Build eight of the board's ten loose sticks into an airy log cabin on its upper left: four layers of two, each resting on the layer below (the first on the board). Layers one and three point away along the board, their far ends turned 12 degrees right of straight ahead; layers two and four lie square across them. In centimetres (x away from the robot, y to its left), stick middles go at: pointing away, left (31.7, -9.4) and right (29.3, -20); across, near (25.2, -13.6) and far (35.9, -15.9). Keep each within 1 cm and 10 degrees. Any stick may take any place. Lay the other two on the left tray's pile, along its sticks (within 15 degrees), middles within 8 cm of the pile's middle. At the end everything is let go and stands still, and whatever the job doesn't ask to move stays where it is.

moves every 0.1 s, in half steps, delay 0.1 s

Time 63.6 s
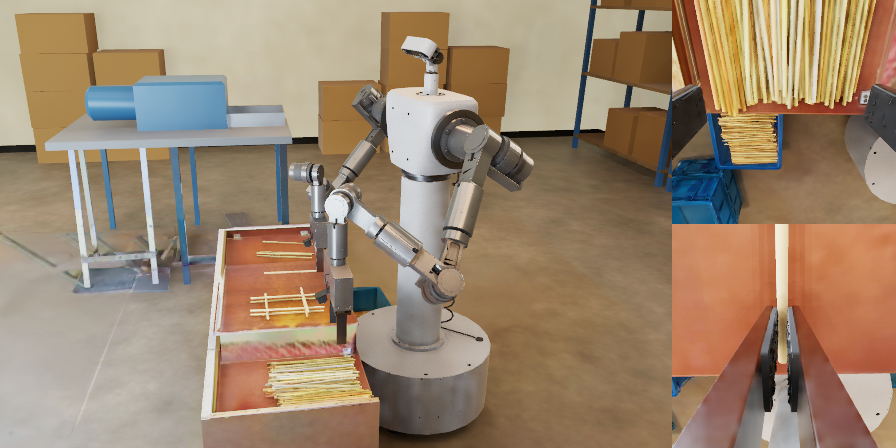C520 R489707717500599489481511597004e503674786 L505689583500600500484500599094e568652574

R431462426506424519496
R433474427507424522496
R436478430505424521496
R436484430506422519496
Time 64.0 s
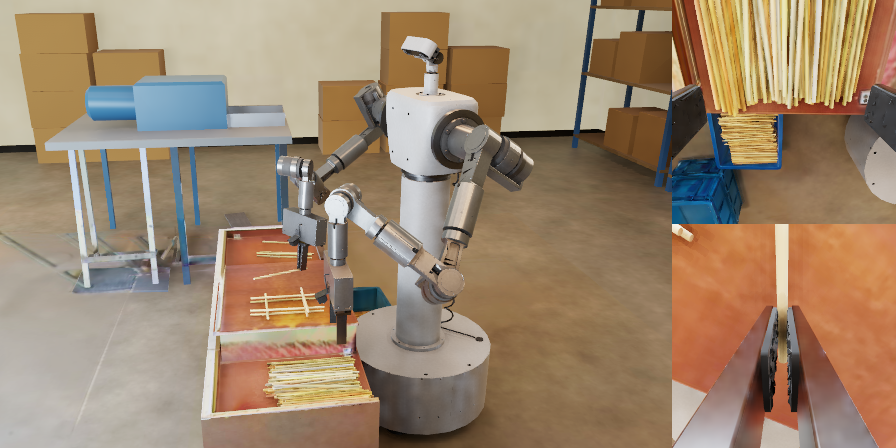C520 R475700701491599491428500570004e488657776 L505689583500600500484500599094e568652574

R435488428508422520496
R432492423505424521496
R430494417506426519496e502448454
R439504427505444515497e523462449
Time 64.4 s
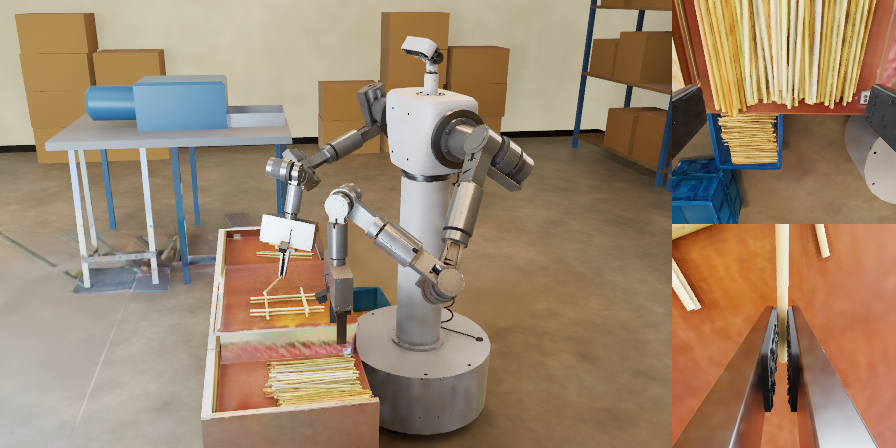C520 R459699683482598487402483507004e482643767 L505689583500600500484500599094e568652574

R451512436502462511497
R469520457501480504497
R487524476
R494520487
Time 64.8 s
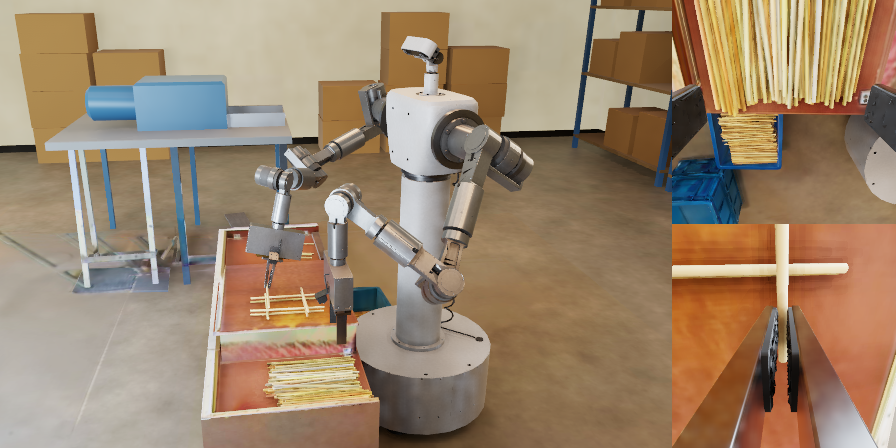C520 R451703673481597485403479491004e487638760 L505689583500600500484500599094e568652574

R500516494
R501508498
hold
hold
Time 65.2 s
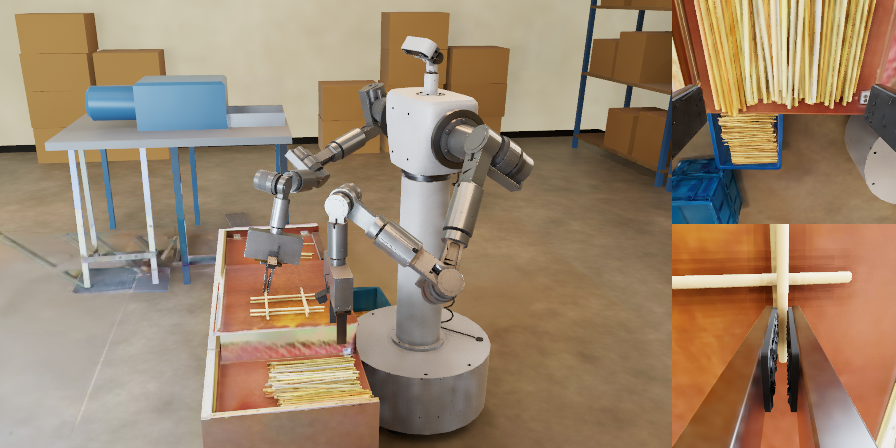C520 R451704672481597484403479491004e489638758 L505689583500600500484500599094e568652574

hold
R500500500500498500514
R500498500500498500510
R503480503
R508462507
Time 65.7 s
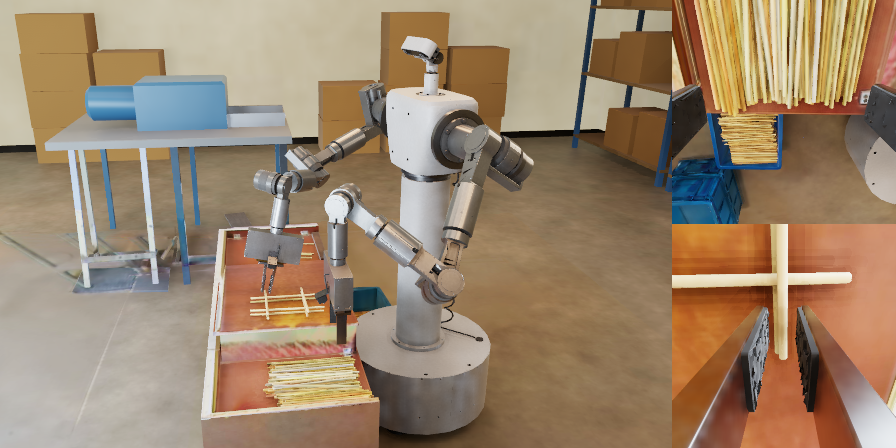C520 R452704672481597484403479490014e488639759 L505689583500600500484500599094e568652574

R514432509482498491540
R519406511462494480540
R522396521449490471540e479574584
R529394525440490466540e500584583
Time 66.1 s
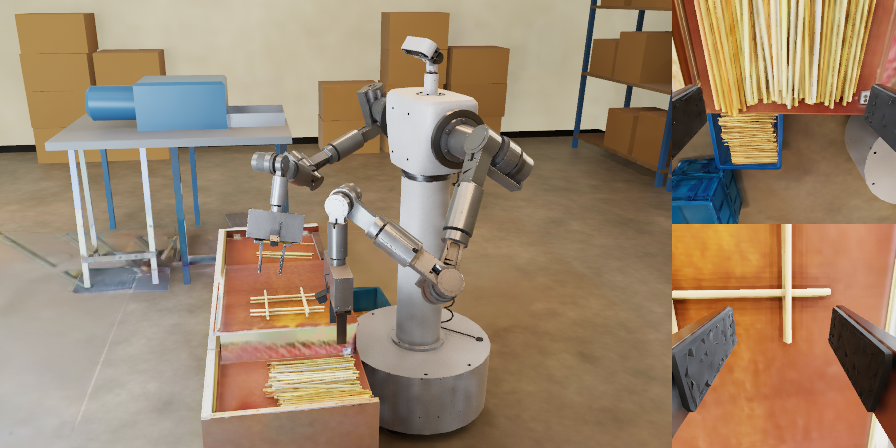C520 R456686673491593465402486489061e484644768 L505689583500600500484500599094e568652574

R529422525454494475524
R527450525471496485500
R521472518484496490500
R513484511493498495500
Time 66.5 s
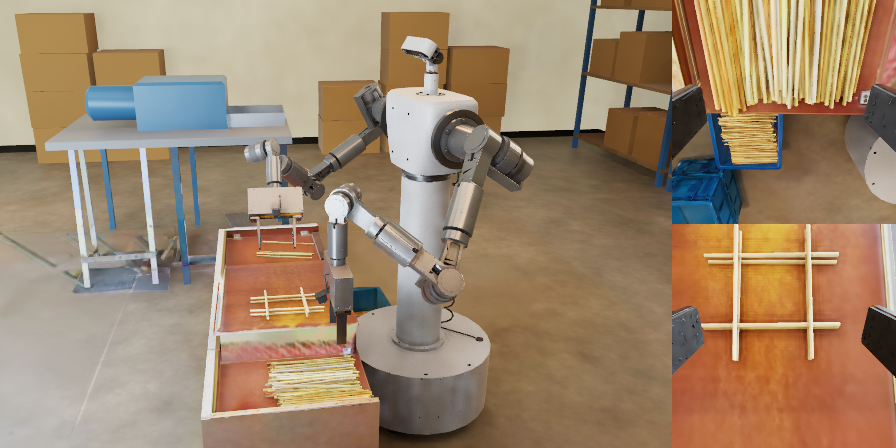C520 R462670678508578438401500487094e484657780 L505689583500600500484500599094e568652574

R506494506
R501498503
hold
hold
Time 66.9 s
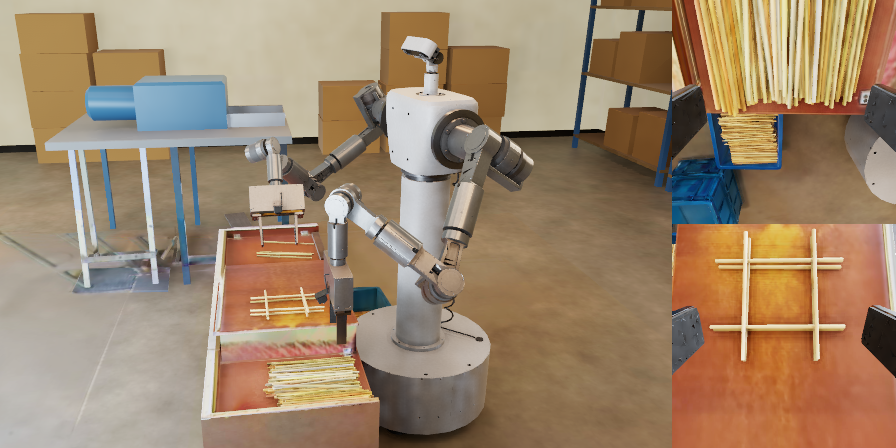C520 R462669679509577437401500487094e485658781 L505689583500600500484500599094e568652574

hold
hold
hold
hold
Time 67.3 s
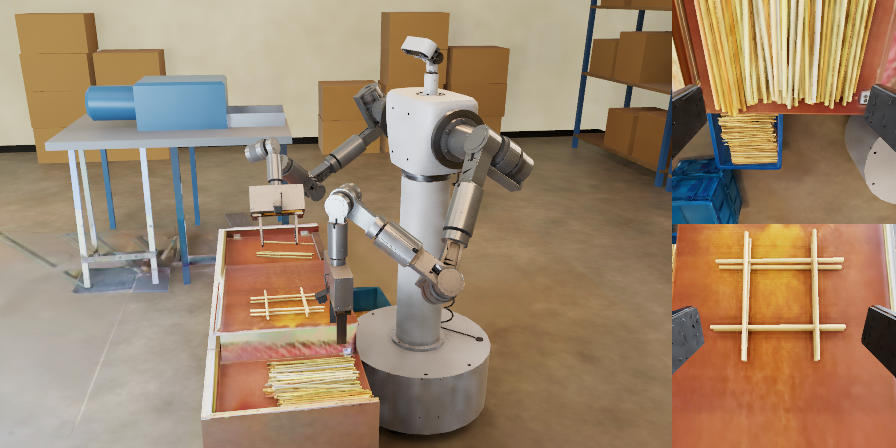C520 R462669679509577437401500487094e485658781 L505689583500600500484500599094e568652574

hold
hold
hold
hold
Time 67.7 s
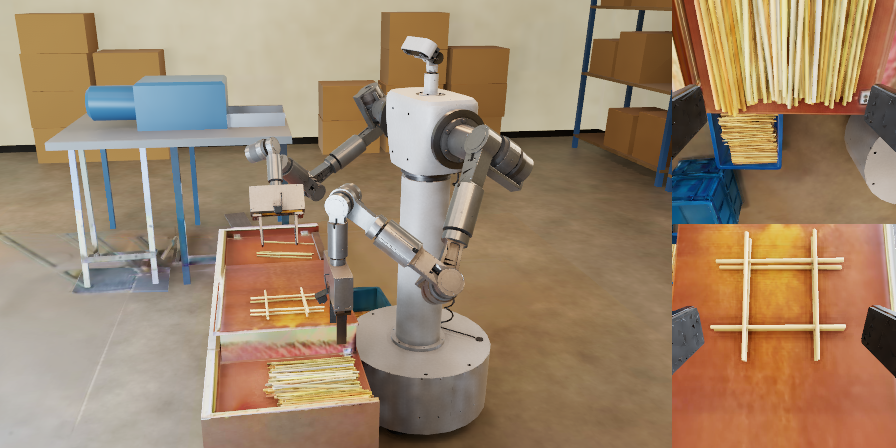C520 R463669679509577437401500487094e485658781 L505689583500600500484500599094e568652574

hold
hold
hold
hold
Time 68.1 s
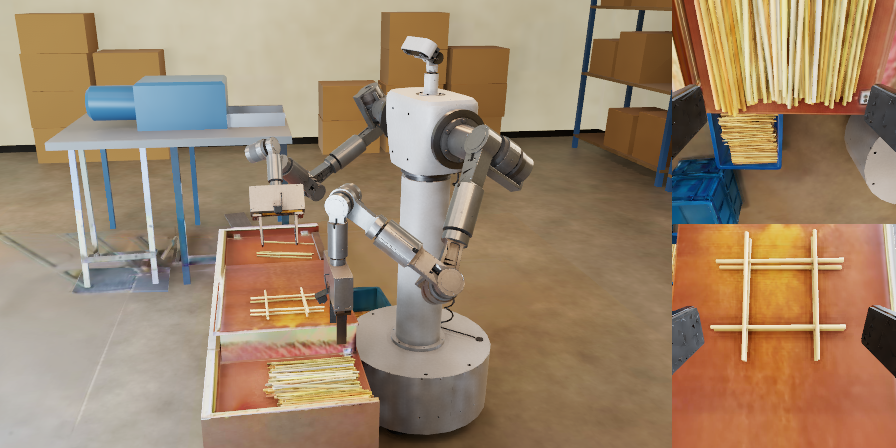C520 R463669679509577437401500487094e485658781 L505689583500600500484500599094e568652574

done
